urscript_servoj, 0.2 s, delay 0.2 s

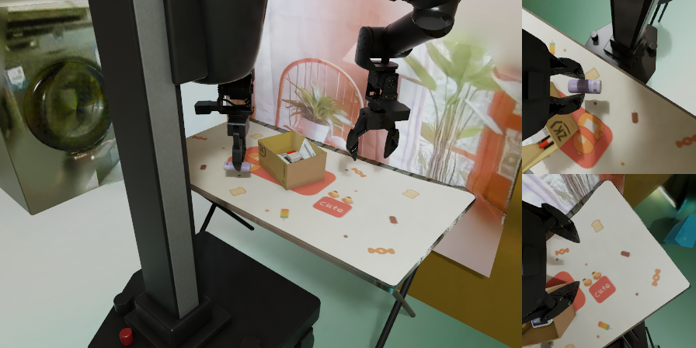R joints -71 -54 100 -101 109 -65 3, 347 -295 126, 0 0 -100, -79 62 0, 92. L joints -45 28 -98 -104 -75 -55 -64, 145 48 74, 0 1 -100, 84 55 0, 36. Camera -644 -723 672, 66 57 -50, 65 -76 0
servoj([-1.2414, -0.9468, 1.7469, -1.7632, 1.8949, -1.1259, 0.0579]) # right
rq_move(1) # right
servoj([-0.7869, 0.4809, -1.7073, -1.8235, -1.3011, -0.9605, -1.1201]) # left
rq_move(155) # left

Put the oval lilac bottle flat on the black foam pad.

rq_move(2) # right
servoj([-1.0041, 0.3412, -1.6948, -1.8034, -1.2317, -1.2340, -1.0344]) # left
rq_move(186) # left
